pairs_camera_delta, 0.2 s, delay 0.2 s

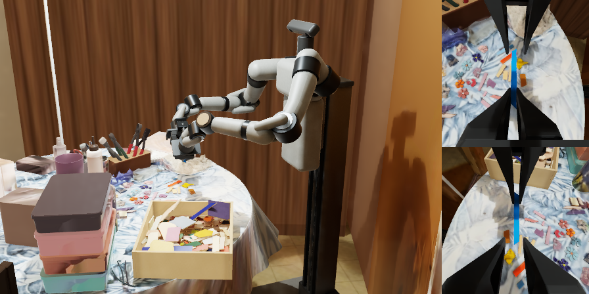R -153 20 1980, 17 87 -46, -98 8 -21, 27. L -138 44 1903, -14 51 85, 97 -8 21, 8. Camera 856, 0 -94 -34

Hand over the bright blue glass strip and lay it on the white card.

R: position x=+2 y=+7 z=-17 rotation rx=+0.0 ry=+0.1 rz=+0.3 grip=-5 | L: position x=+0 y=+0 z=+0 rotation rx=+0.1 ry=+0.0 rz=+0.1 grip=-5
